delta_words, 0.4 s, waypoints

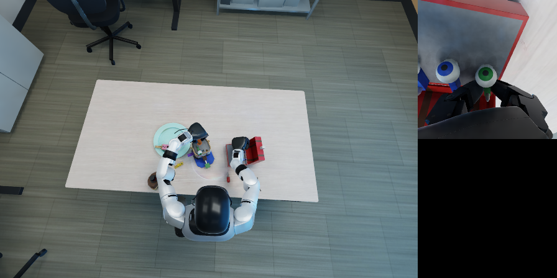R 217 1081 327, 47 87 14, -27 -1 96, 8, tips -8 75 127, -7 89 126, -47 41 57. L -42 965 322, -2 100 -4, 90 4 43, 18, tips 2 71 122, 2 96 127, 45 46 56. Camera 1132, 1 95 32, 100 -1 0

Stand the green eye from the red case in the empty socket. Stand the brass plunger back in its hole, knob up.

R right 0 close 8t500500500i500500500 L down 11 tipaway 0 close 18t500500500m500500500
